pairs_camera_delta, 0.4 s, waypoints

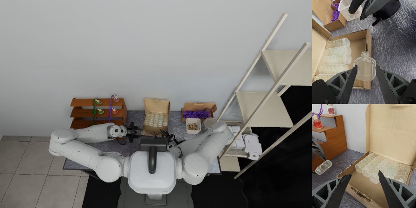R 13 206 1227, -44 -48 76, 88 -40 25, 51. L -106 219 1252, 72 16 68, -5 98 -18, 35. Camera 1308, -2 -54 -84

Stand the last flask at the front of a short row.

R: position x=-42 y=+34 z=+6 rotation rx=-20.5 ry=-11.5 rz=+11.2 grip=+2 | L: grip=-10
